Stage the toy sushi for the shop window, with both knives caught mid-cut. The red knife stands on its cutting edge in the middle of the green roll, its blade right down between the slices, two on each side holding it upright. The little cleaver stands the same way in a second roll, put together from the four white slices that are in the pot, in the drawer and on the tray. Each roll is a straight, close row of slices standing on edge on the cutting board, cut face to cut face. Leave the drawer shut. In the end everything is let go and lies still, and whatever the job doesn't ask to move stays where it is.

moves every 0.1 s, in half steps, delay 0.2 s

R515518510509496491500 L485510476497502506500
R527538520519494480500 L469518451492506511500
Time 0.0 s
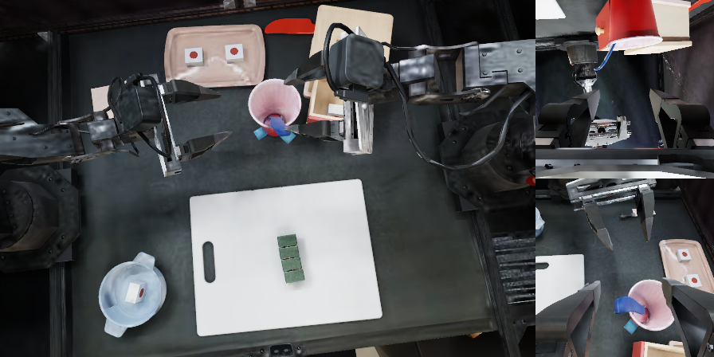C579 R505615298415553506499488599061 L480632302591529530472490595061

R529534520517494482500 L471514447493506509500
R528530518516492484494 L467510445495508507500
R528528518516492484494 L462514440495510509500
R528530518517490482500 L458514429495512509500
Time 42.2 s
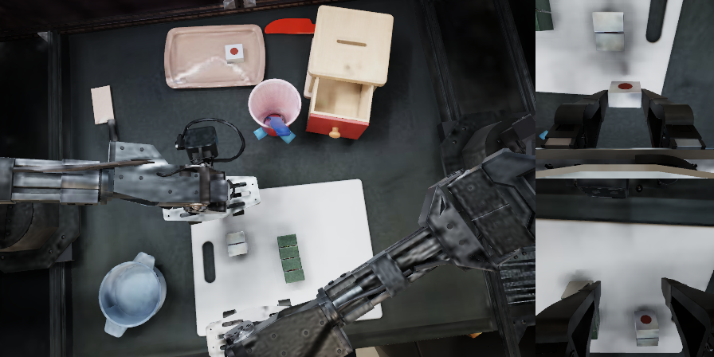C579 R495660220501600499402501482060 L474661265496600500402496481039

L532482474499502490490
L532482476499502490490
L532482476499502492490
L532484476499502492490
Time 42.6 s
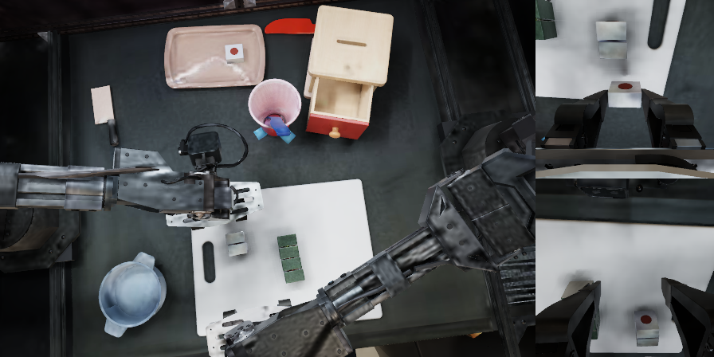C579 R495660220501600500402501482060 L475661263496600500402496481039

L529482478499502492490
L527482480499502492490
L526482486499502492490
L524482487499502492490
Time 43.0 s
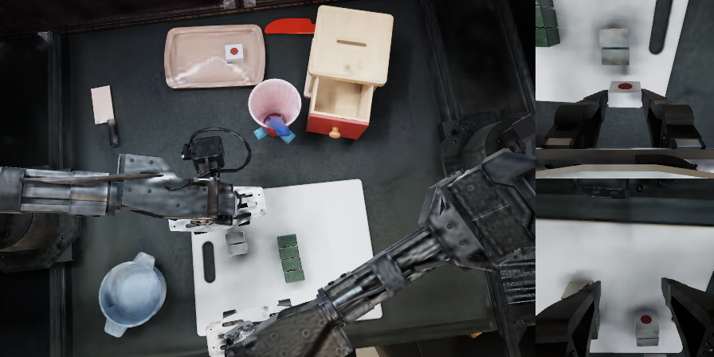C579 R495660220501600499402501482060 L476661262496600500402496481039

L524484487499502490490
L524482487499502490490
L520484489499502492490
L513488494
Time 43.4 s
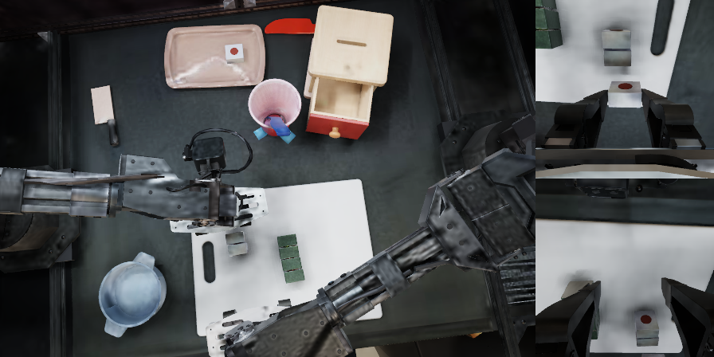C579 R495660220501600499402501482060 L478661261497600500402497482039

L507492497
L504494499
L502496498
hold
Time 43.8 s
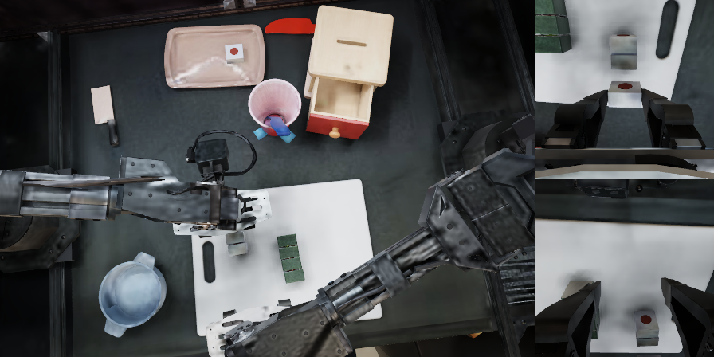C579 R495660220501600499402501482060 L479660260499600500402499482039

L500496500
hold
hold
hold
hold
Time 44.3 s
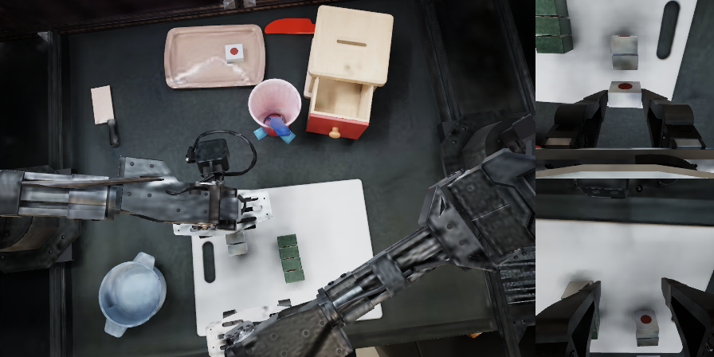C579 R495660220501600499402501482060 L480659260500600500402500482039

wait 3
L500518502
L499532504
L497532504
L492540503
L492542503
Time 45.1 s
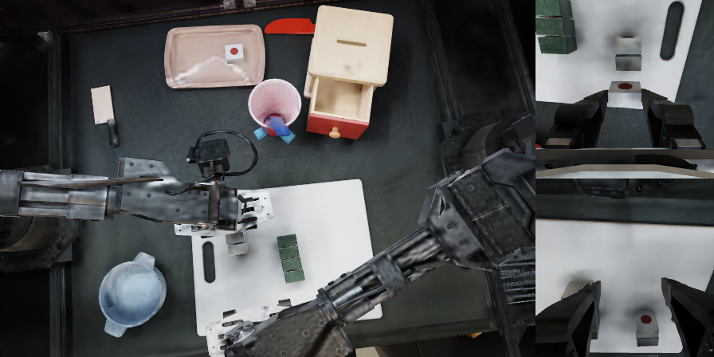C579 R495660220501600499402501482060 L481660260502600499402502482039

L492542501
L492534503
L492530503
L490534503
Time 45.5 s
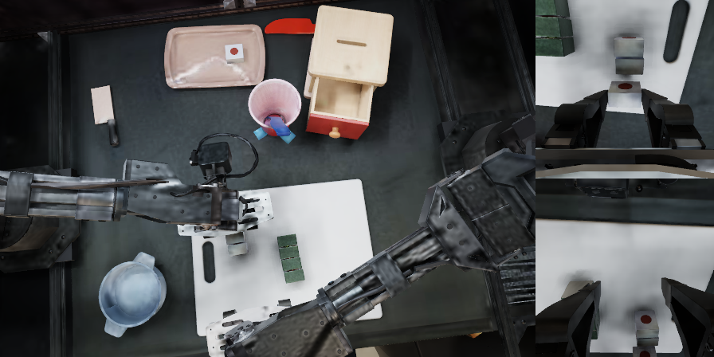C579 R495660220501600499402501482060 L481664260502600499402502482039

L490536503
L490536503
L490532503
L490526503
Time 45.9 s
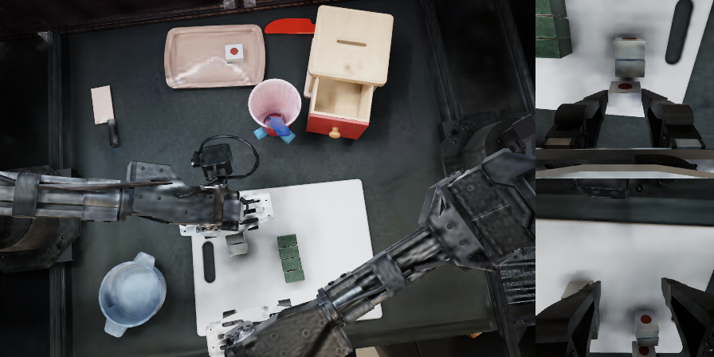C579 R495660220501600499402501482060 L481667260502600499402502482039

L490522503
L488518502
L490518503
L494512501
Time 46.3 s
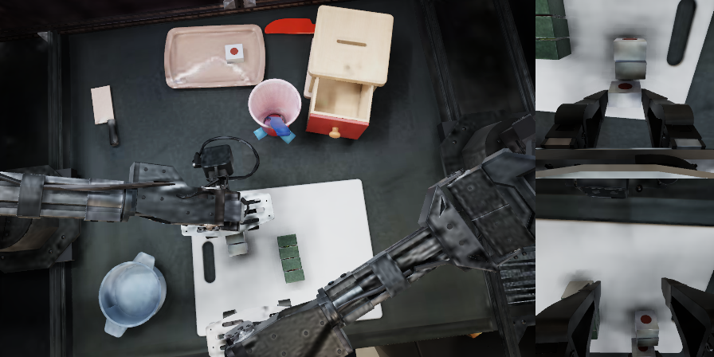C579 R495660220501600499402501482060 L481668260502600500402502482039

L493510503
L496506501
hold
hold
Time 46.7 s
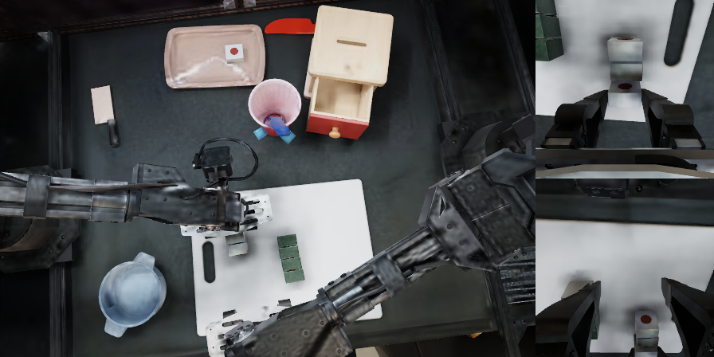C579 R495660220501600499402501482060 L480670260500600500402500482039

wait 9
L500500500500500498514
L502498498500500498512
L500498500500500498510
hold
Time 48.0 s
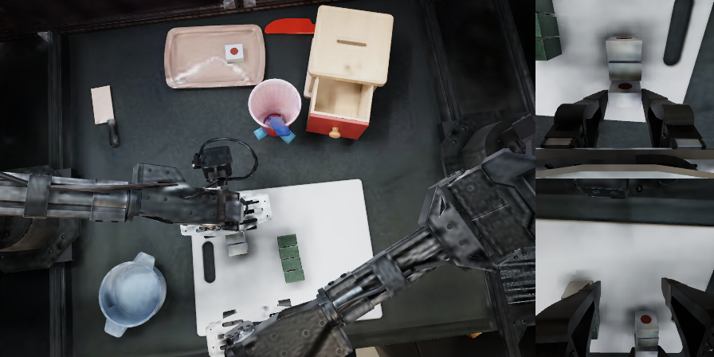C579 R495660220501600499402501482060 L480670260500600500402500482049

hold
hold
R510502516 L502478500
R522502531 L502458498
R525496538 L500432500
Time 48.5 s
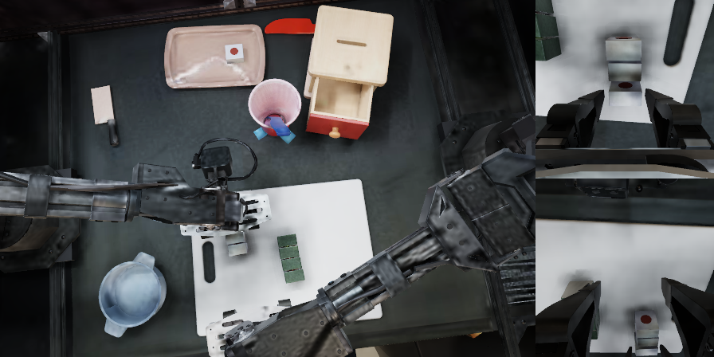C579 R495661221501600500402501482060 L479670260500600500402499482049

R522490542 L506412503503500496500
R516492533 L506422503
R514494526 L483448520505498497500
R514494526 L459470535
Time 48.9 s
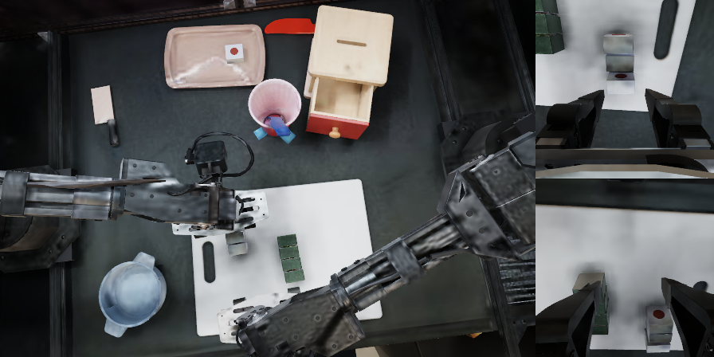C579 R499661226501600500402501482060 L478660261498600500402498482049

R516494527 L439480546506498499500
R511494520 L454490538
R509496520 L452500536
R513496520 L446510539506500501500
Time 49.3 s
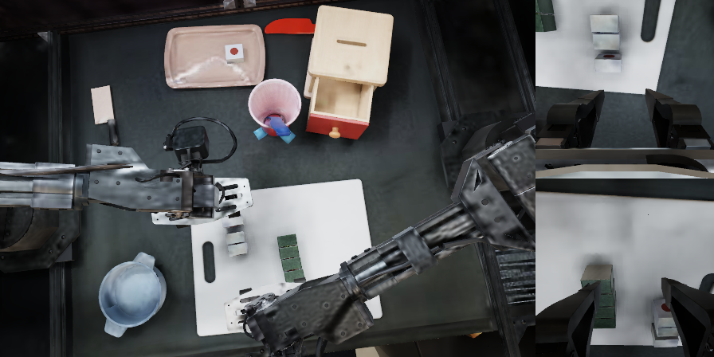C579 R501660229501600500402501482060 L470656267499600503402500481049

R515496522 L433512547506498501500
R510494518 L457508532
R510496518 L455510532506500501500
R511498522 L446516539508500501500
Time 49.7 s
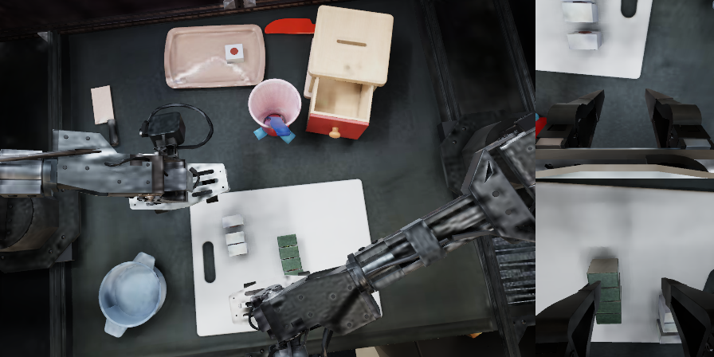C579 R503660232501600500402501482060 L461658273499600505402500480049

R513498522502500502500 L444516538506500501500
R513498524 L441516544506500501495
R515498524 L437518546508500503495
R511496520 L452514536508500503500
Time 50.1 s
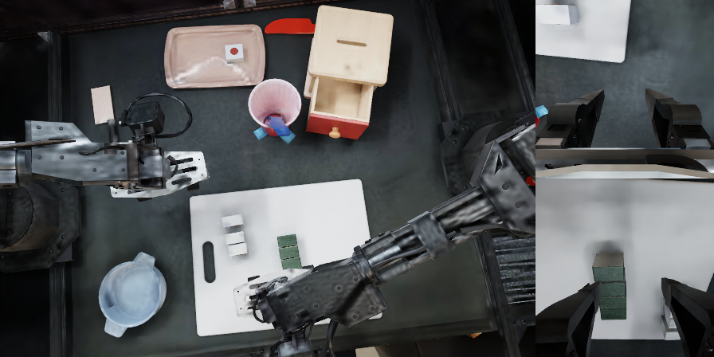C579 R505660234500600500402500482060 L452660279499600508402500480048

R511498522 L451514535508500503500
R513500524 L444516538508500503500
R513500524 L439514544510498503500
R513500524 L439514544510498503500
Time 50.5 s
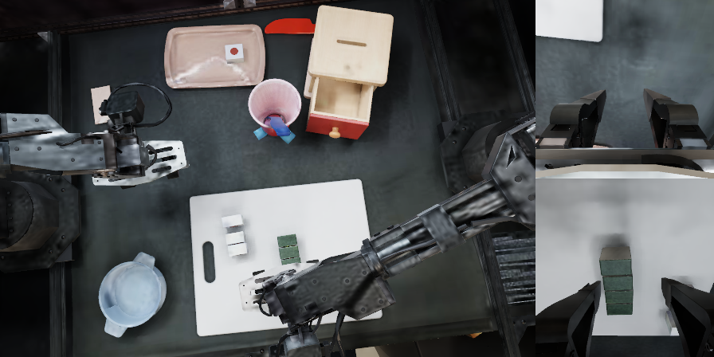C579 R506660236500600500402500482060 L444662284498599512402500479045

R511498522 L446514539510500503500
R513500522 L447516535510500503500
R508500517 L451514533512500504500
R507500511 L455512530511500506500
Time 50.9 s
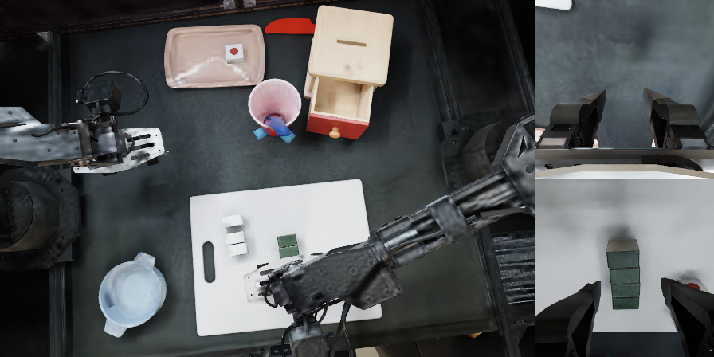C579 R508660239500600500402500482060 L433664292497598518403501478045

R505502509 L458510528509500505500
R503502508 L460510527510498503500
R503500507 L464510525510498503500
R503500508 L464510523509498505500
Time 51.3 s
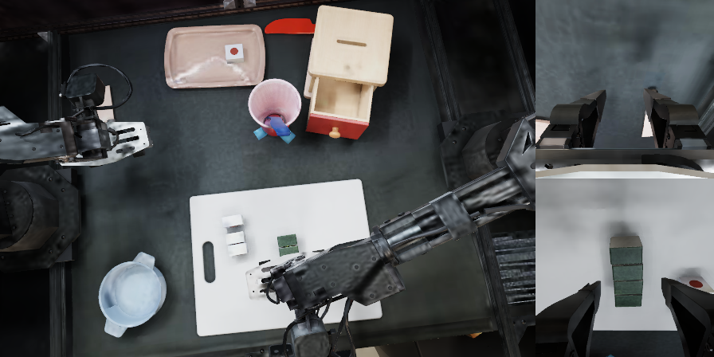C579 R509660240500600500402500482060 L426665297495597525403501477045

R501500506 L467510522509498505500
R501500504 L469510520509498505500
L471508518509498505500
L473508518509498505500
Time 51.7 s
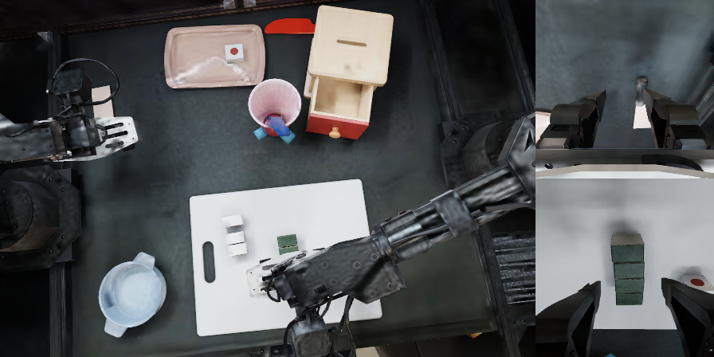C579 R509660240500600500402500482060 L420666301494595530403501476045

L475508517509498505500
L476508515507498505500
L484506510505500505500
L485506508506500503500
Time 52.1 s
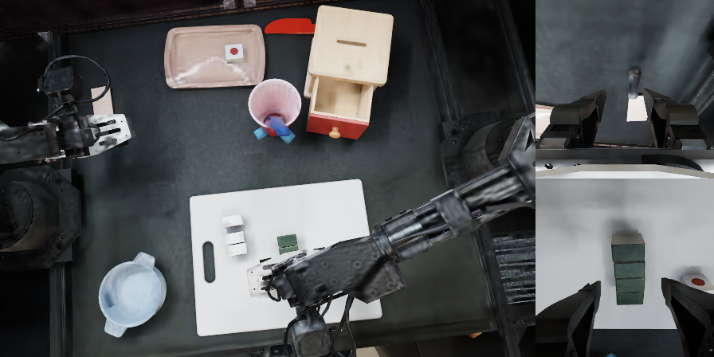C579 R509660241500600500402500482060 L417666304492593535403501475045

L485508508505500505500
L487506508
L485508508505500505500
L482508510507498505500
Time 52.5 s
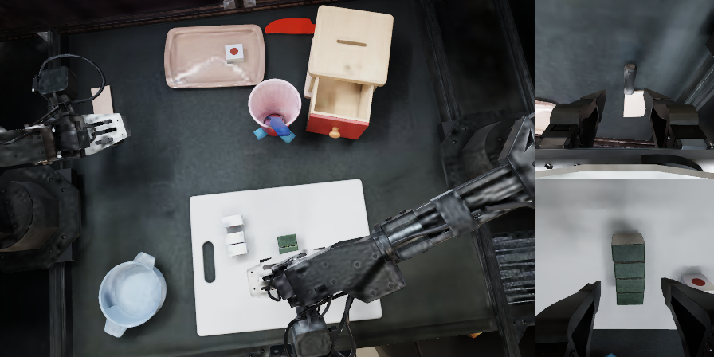C579 R509660241500600500402500482060 L415666305491592538403501475045

L487506506505498505500
L493506503
L496506499
L496506497
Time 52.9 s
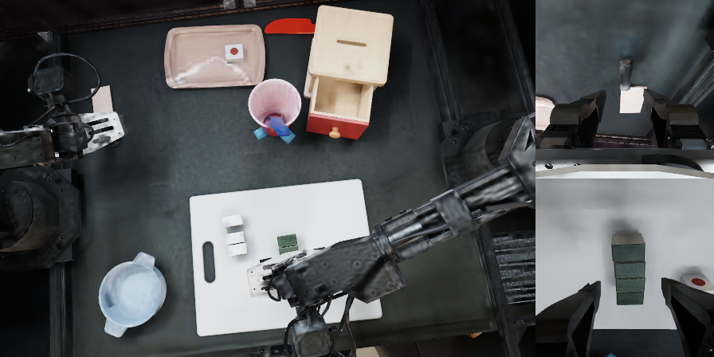C579 R509660241500600500402500482060 L413667306490591541404502474045

L498506498
L496506497
L496506499
L498504500
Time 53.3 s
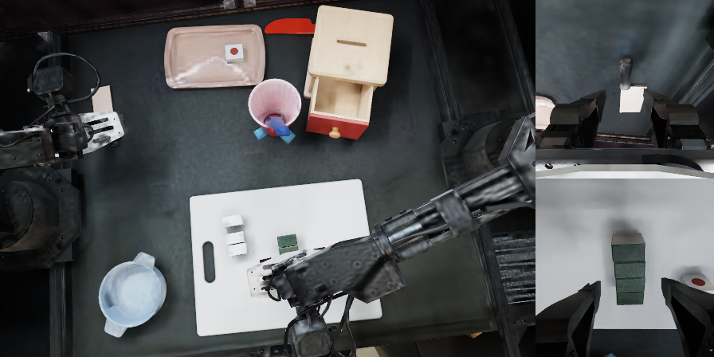C579 R509660241500600500402500482060 L413667306490590542404502473045

hold
hold
hold
hold
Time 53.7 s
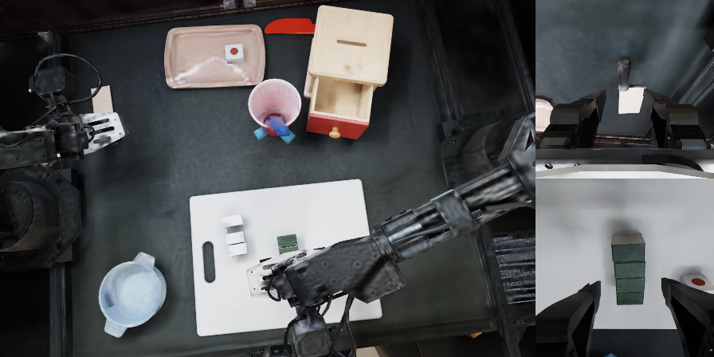C579 R509660241500600500402500482060 L413667306489590541404500474045

R498518500 L500516498
R500534500 L500532498498502500500
R500532500 L500528498
R502536502 L500526500
R504540503 L500526500
R504538503 L498524500
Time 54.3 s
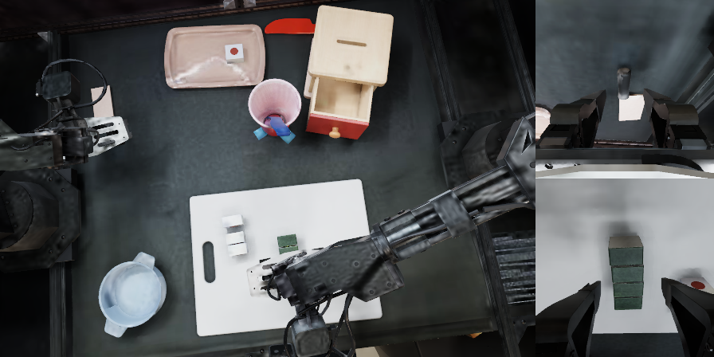C579 R508663240498600500402498482060 L413672306489591541403500475045

R504536503 L500520500
R504532503 L500518500
R504530503 L500518502
R502526502 L498518500
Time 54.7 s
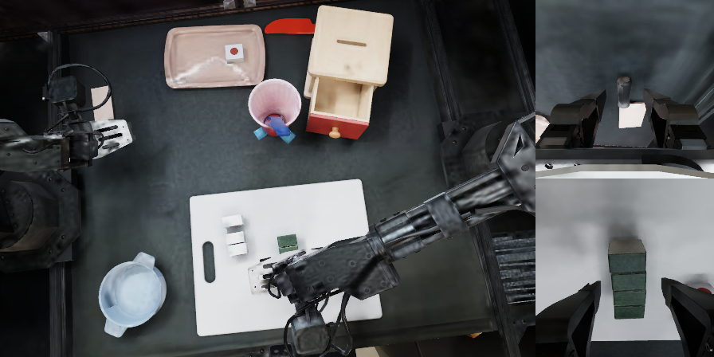C579 R509666240498600500402498482060 L413675306489591541403500475045

R504526501 L496514499
R504522503 L500506500
R504522503
R504520501
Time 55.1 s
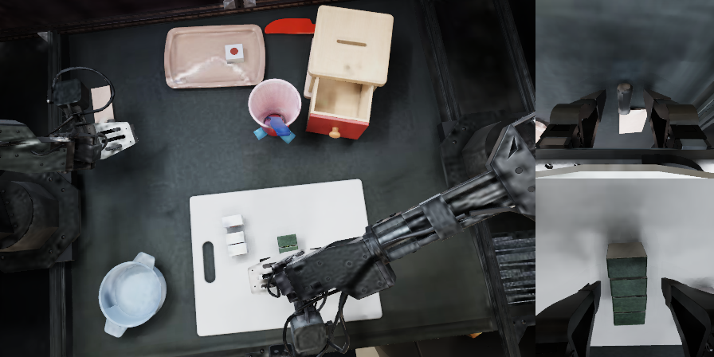C579 R508668240499600500402498482060 L413678306489591541403500475045

R506518503
R504516503
R504516503
R504514503
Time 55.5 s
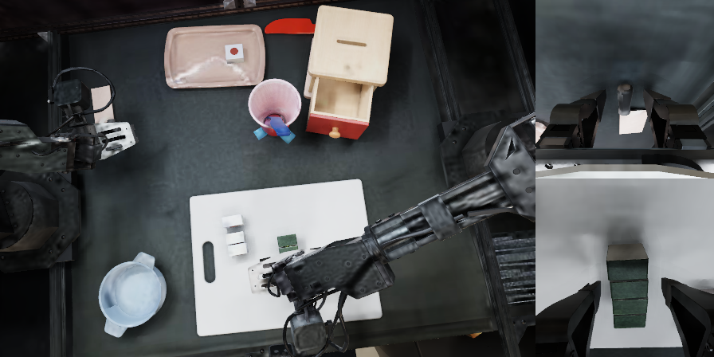C579 R508669240499600500402498482060 L413678306489591541403500475045

R504514503
R502510502
R502508502
hold
hold
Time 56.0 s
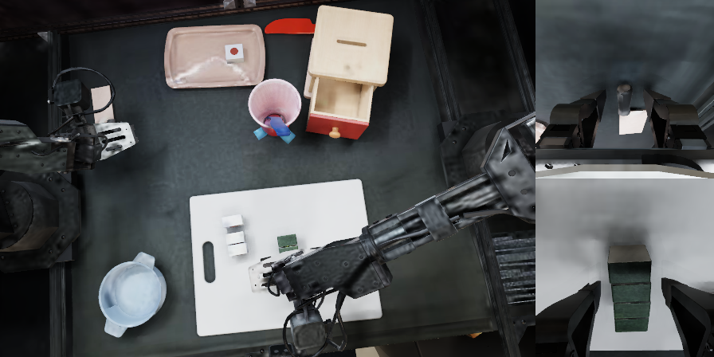C579 R509671241500600500402500482060 L413678306489591541403500475045

hold
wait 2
R500498500500500500460 L500500500500500498460
R500500498500500500460 L502500500500500498460
R500500498500500500460 L500498502500500500469
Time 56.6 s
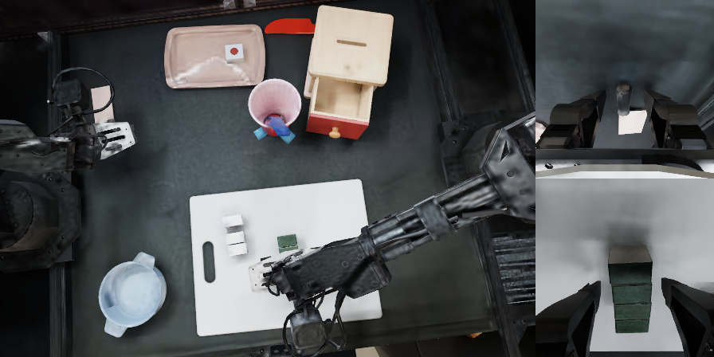C579 R509671241500600500402500482054 L413678306489591541403500475038

R500498500500500500465 L500498502500500500483
R500498500500500500465 L502498500500500500483
R500498500500500500465 L502498500500500500483
R501498494
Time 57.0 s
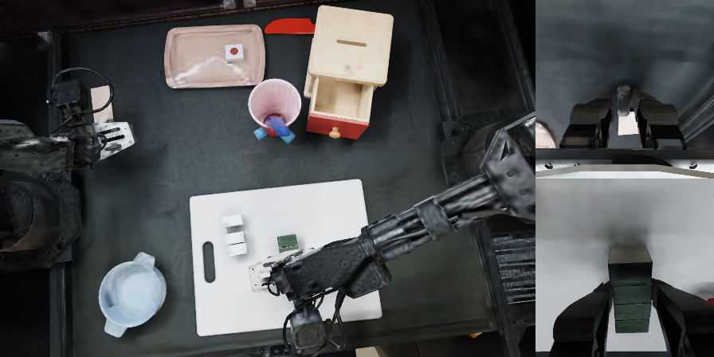C579 R509671241500600500402500482036 L413678306489591540403500474018

R504498488
R502498484
R503498482
R501498480
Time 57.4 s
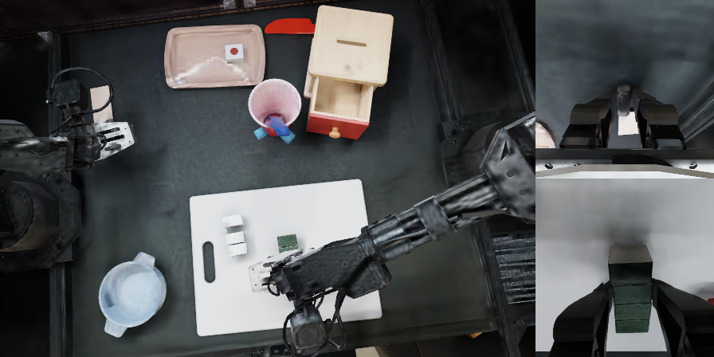C579 R509671241500600500402500482036 L413678306489591540403500474018

R501496482
R500498486
R500498486
R498496486
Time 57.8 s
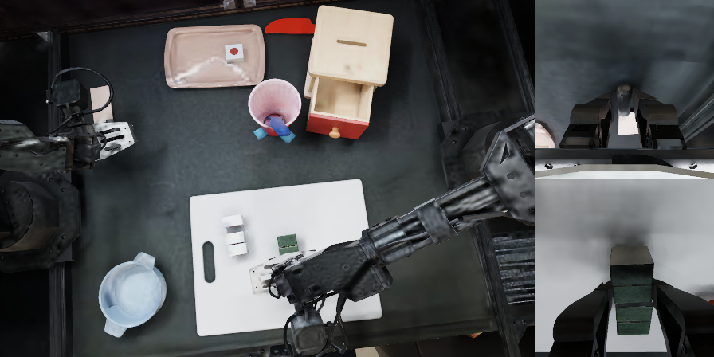C579 R509671240500600501402501482036 L413678306489591540403500474018

R500498488
R499496490
R499498496
R496498499
hold
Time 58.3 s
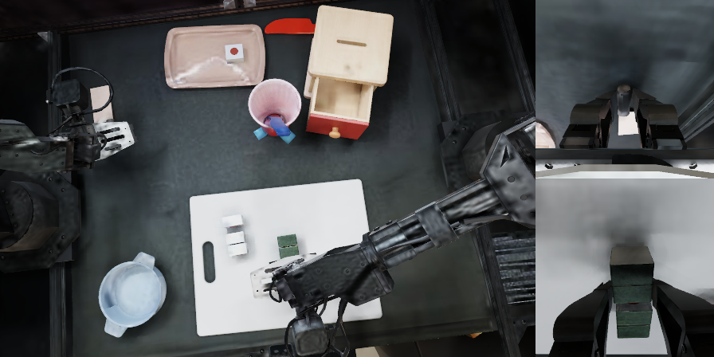C579 R510671238500600500402500482036 L413678306489591540403500474018

hold
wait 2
R498498500500500500517
R500500500500500500517
R500500502500500500515
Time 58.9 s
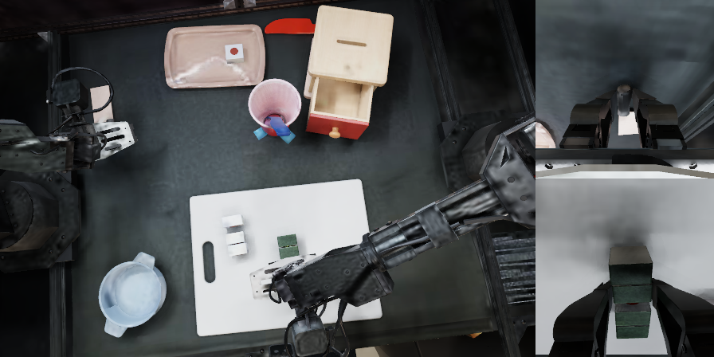C579 R509671238500600500402500482036 L413678306489591540403500474018

hold
hold
hold
hold
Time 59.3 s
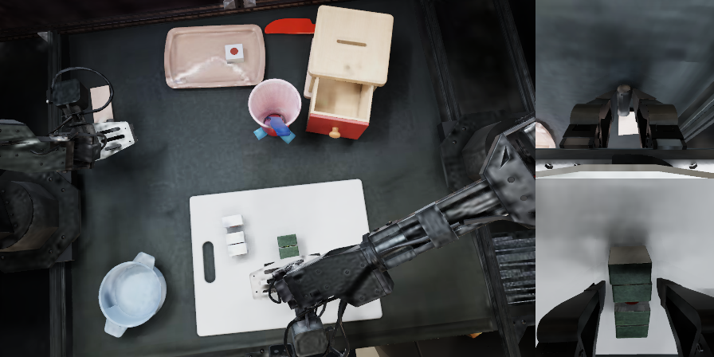C579 R509671238500600500402500482051 L413678306489591540403500474018

R500482500
R500462502
R500434500499506504500
R496414499499512510500
R491414507497524518500 L498476500
R484420510495534521500 L500452500
